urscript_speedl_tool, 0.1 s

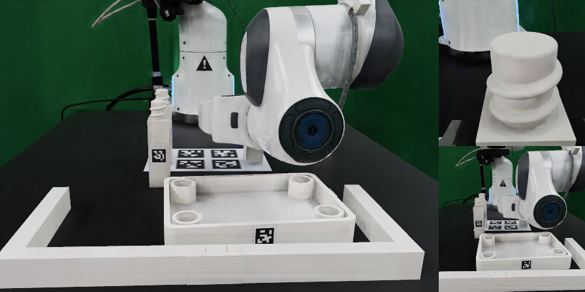R 64 146 692, -11 15 98, 99 2 11, 30. Camera 232, 0 28 96, 100 -1 0

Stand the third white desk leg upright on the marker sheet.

speedl(in_tool([0.000, 0.000, 0.000, -0.01, -0.04, 0.01]), a=5)
rq_move(198)
